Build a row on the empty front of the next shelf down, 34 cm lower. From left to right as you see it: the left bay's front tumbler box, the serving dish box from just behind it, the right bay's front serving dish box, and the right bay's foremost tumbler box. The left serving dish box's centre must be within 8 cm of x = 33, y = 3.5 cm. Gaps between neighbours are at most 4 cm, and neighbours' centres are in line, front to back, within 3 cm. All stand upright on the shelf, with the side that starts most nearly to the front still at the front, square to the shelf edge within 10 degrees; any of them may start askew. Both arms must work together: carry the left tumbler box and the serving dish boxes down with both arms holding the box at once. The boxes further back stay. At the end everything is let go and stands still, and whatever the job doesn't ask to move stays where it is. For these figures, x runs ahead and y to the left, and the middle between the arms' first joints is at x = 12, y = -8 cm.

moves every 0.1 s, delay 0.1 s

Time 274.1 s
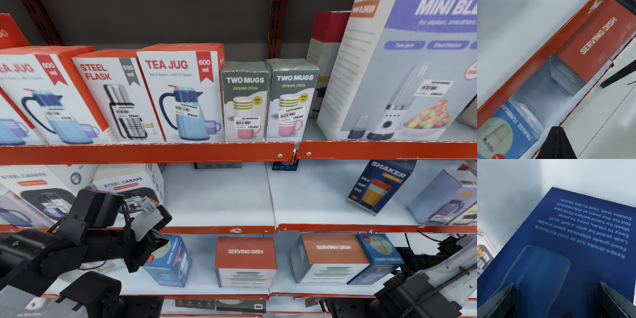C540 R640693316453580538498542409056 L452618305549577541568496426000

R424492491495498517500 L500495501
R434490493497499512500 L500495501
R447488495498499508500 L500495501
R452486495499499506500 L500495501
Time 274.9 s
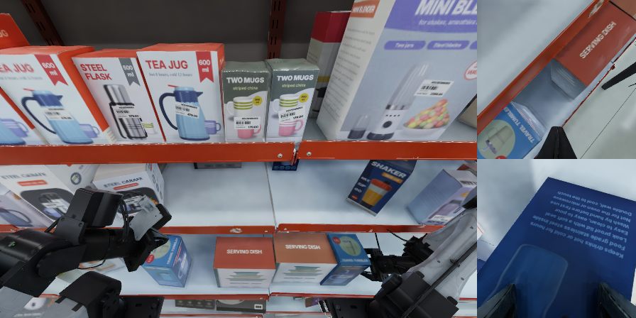C540 R612694316445576535499541409056 L452617305549576542567497426000

R429485483495499517500
R426484480495499519500
R427483480496499520500
R430484481497500520500
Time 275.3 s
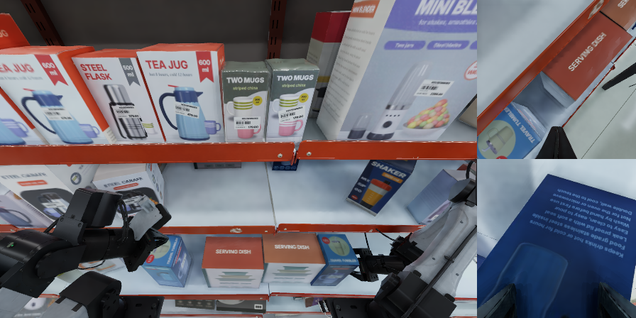C540 R600694315442575533500540408056 L452617305549576542567498426000

R433484482499500520500
R433483482500500521500
R433481480501500521500
R434481479502500522500
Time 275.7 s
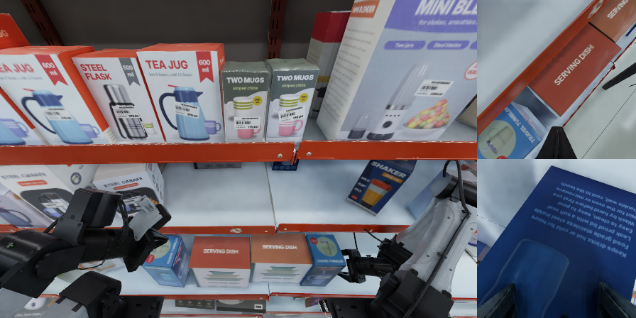C540 R589694315437570534500544410056 L452617305549576542567498426000

R436480479503501523500
R444480481503501522500
R452480483502502521500
R466480485499502516500
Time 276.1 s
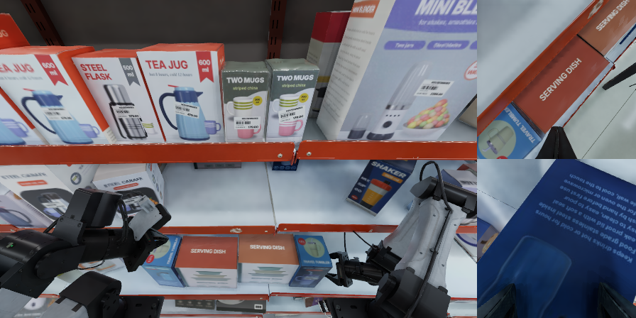C540 R578694314430560538497551414056 L452617305549576542567498426000

R476480487497501512500
R493486496499502505500
R508491506501502498500
R517485506496502497500
R526479505490503495500
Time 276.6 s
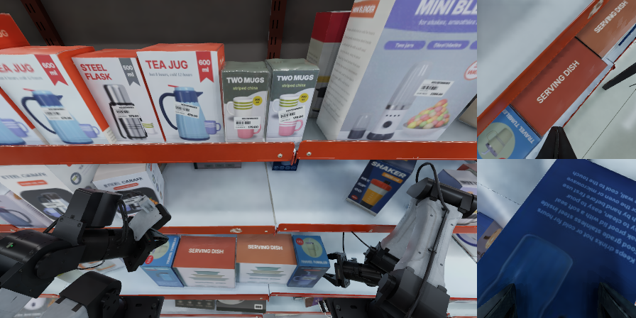C540 R577694315429559539496551414056 L452617305549576542567498426000

R523482504492502495500
R518492504497502494500
R510498500497501496500
R506498499497501498500
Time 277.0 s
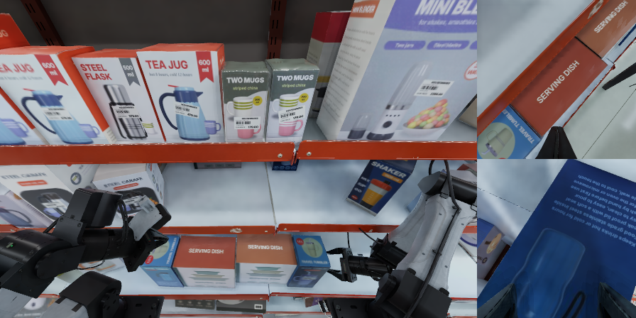C540 R582689316430562536496547412056 L452617305549576542567498426000

R506497499498501498500
R506497500
R506497500
R506497500499502498500
R506497500
R506497500
R506497500
R506497500
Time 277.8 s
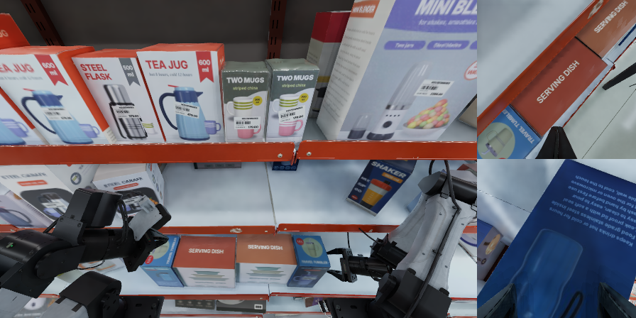C540 R582689316430562536496546411056 L452617305549576542567498426000

R505497500
R503497500
R500497499
R499498498
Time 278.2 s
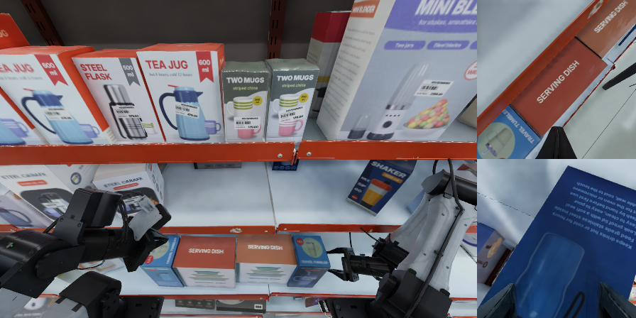C540 R583689316432564536496546411056 L452617305549576542567498426000

R499499498
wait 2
R501490494501500499500
R503481489503500498500
R504470487505498494500
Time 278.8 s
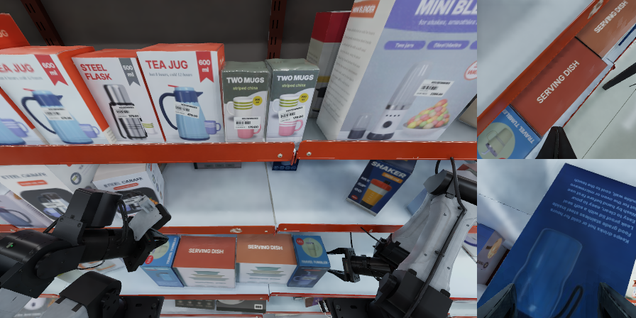C540 R583687315433564537494545411056 L452617305549576542567498426000

R504466487507496491500
R501463488506493488500
R499464488504492487500
R497465490502491487506 L500500500500500500514
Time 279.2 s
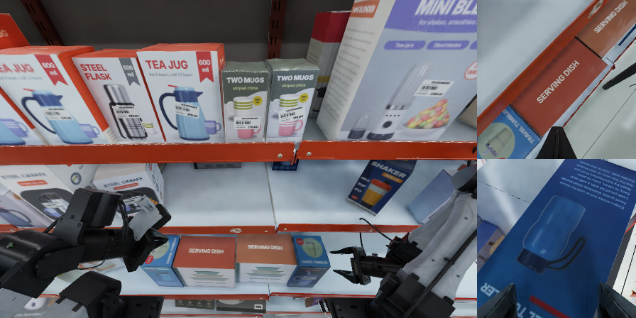C540 R585674311438568539499549413056 L452617305549576542567498426000

R497467491502491486506 L500500500500500500511
R496469493502491486510 L500500500500500500526
R495471494501491486507 L500500500500500500518
R494473496501492486510 L500500500500500500527
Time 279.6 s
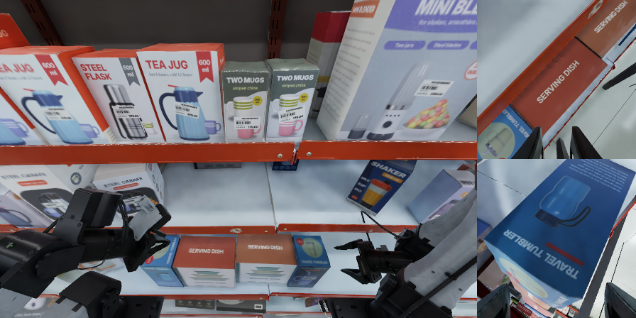C540 R583661308446576537512550414066 L452617305549576542567498426025

R494474497500493486507 L500500500500500500518
R495475499501494486510 L500500500500500500527
R495475500502495487507 L500500500500500500519
R494474502503495487510 L500500500500500500528
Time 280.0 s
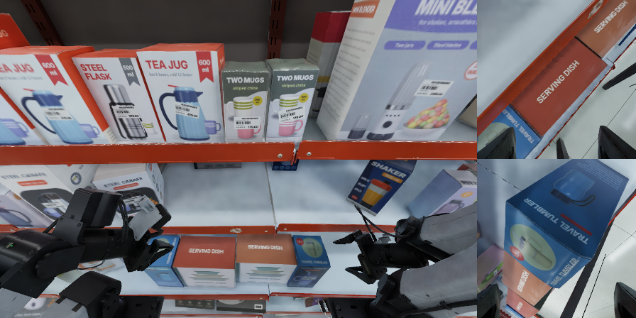C540 R580650307455583535528550418079 L452617305549576542567498426061

R494473503504495486507 L500500500500500500519
R493473505504495486505 L500500500500500500514
R494473506505496486500 L500500500500500500506
R495471510506497486500
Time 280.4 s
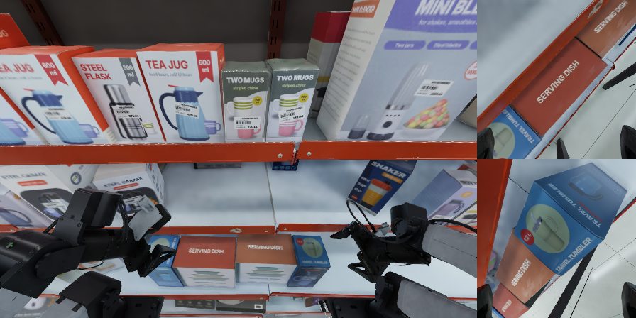C540 R576641306465586536542549424089 L452617305549576542567498426088

R497468514508497486500
R496464515510498486500
R495460514512498485500
R494457515514498485500
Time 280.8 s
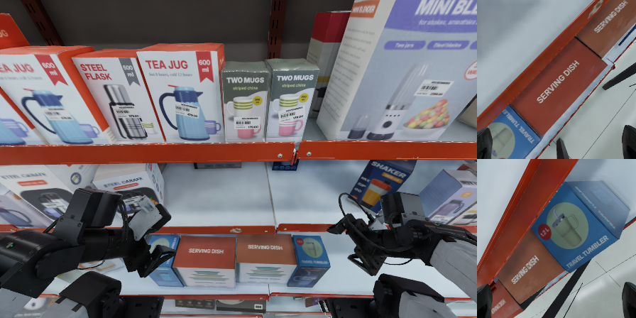C540 R572632308473586543556550434089 L452617305549576542567498426089

R496459515514499485500
R499465512512501488500
R502470510511502489500
R502473510510502491500
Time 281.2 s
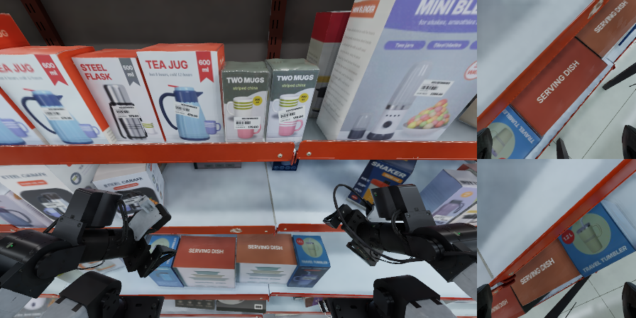C540 R569621311481583553566551445089 L452617305549576542567498426089

R501474509509502492500
R501476508508502493500
R502478508507502494500
R503482507506502495500
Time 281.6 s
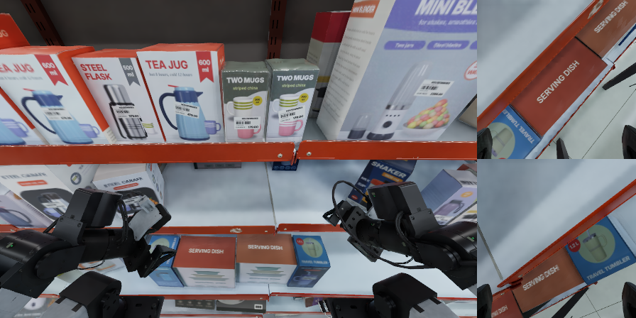C540 R568617312485580559570550450089 L452617305549576542567498426089

R502483507506501496500
R500482506506500496500
R498480506506500496500
R498480506506500496500
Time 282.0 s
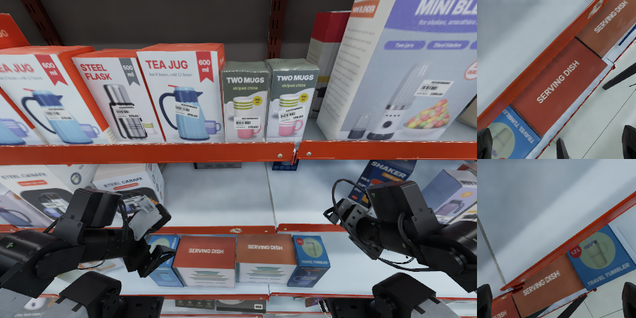C540 R568614313488578561572549452089 L452617305549576542567498426089

R500483506505501497500
R502487506504501498500
R502488505503501499500
R501488504503501499500
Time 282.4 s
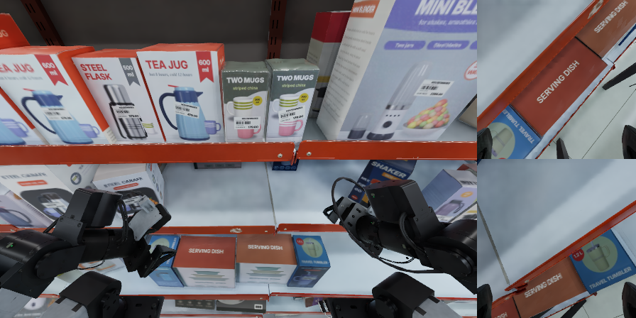C540 R567613313489577563574549453089 L452617305549576542567498426089

R500489504503500499500
R500489504503501499500
R500489504
R500489504
R500489504
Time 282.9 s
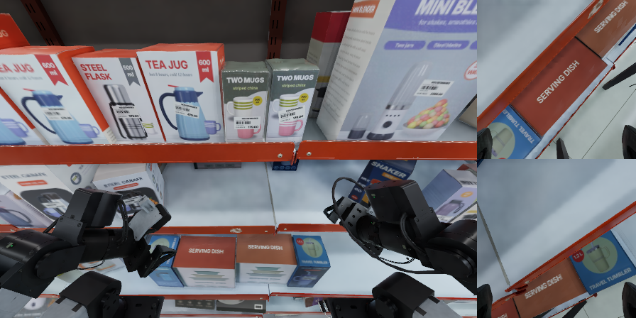C540 R567612313490576564573549453089 L452617305549576542567498426089

R500489504
R500489504
R499489504
R499489504
R500489504
R500489504
R500489504
R499489504
R499489504
R500492504
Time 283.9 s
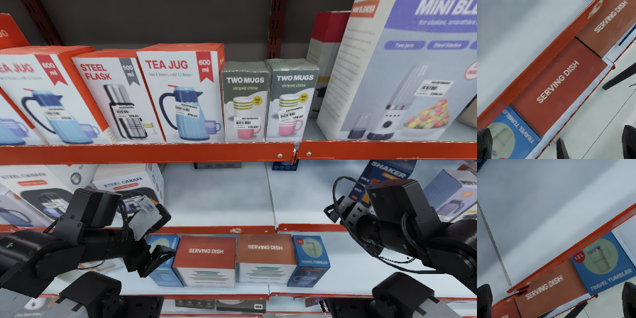C540 R567611313490576565573549453089 L452617305549576542567498426089

R500494503
R500494503
R500494503
R500494503
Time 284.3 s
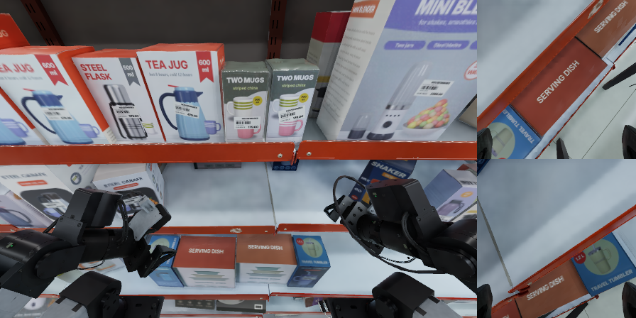C540 R567611313490576565573550453089 L452617305549576542567498426089

done
